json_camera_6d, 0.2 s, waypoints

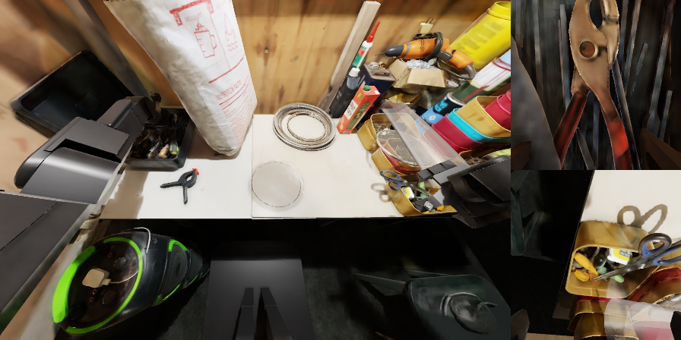R 503 73 388, 39 35 85, -31 -82 48, 99. L -409 -197 665, -4 15 99, 100 -4 4, 67. Base. Camera 568, 2 -51 -86
{"right": {"position": [0.503, 0.073, 0.388], "rotation": [-0.866, 0.450, 0.218, -0.309, -0.823, 0.476], "gripper": 0.099}, "left": {"position": [-0.409, -0.197, 0.665], "rotation": [-0.042, -0.988, 0.147, 0.998, -0.036, 0.043], "gripper": 0.067}, "base": [0.000, 0.000, 0.000]}

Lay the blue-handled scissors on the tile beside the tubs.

{"right": {"position": [0.503, 0.073, 0.388], "rotation": [-0.865, 0.449, 0.225, -0.309, -0.828, 0.467], "gripper": 0.099}, "left": {"position": [-0.400, -0.195, 0.639], "rotation": [-0.051, -0.983, 0.175, 0.998, -0.043, 0.050], "gripper": 0.068}, "base": [0.000, 0.000, -0.001]}
